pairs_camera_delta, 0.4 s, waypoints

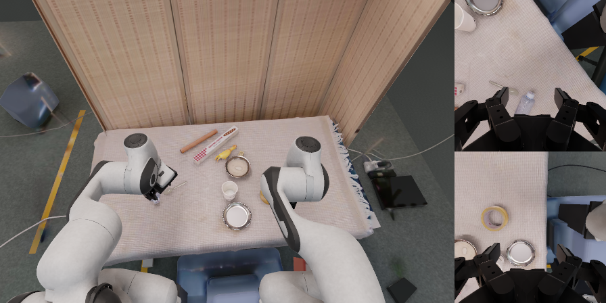R 219 166 1000, -1 57 82, 3 82 -57, 85. L -259 154 1050, 4 57 82, -57 69 -45, 68. Camera 1228, 1 -56 -83

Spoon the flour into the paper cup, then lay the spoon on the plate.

L: position x=+6 y=-11 z=+54 rotation rx=-1.7 ry=+15.2 rz=+22.5 grip=-10
